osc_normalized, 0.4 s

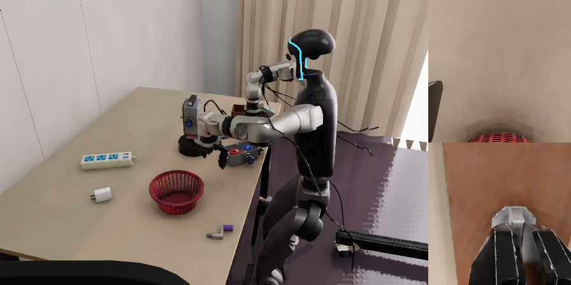R 252 -167 32, -1 -1 -100, -39 92 0, 7. L 275 205 97, -2 -22 -98, -91 40 -7, 81. Camera -97 1120 756, 32 -80 -51, -93 -37 0

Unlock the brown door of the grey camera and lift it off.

[0.000, 0.001, -0.002, 0.000, 0.000, 0.000, 1.00, 0.000, 0.000, 0.000, 0.000, 0.000, 0.000, -1.00]
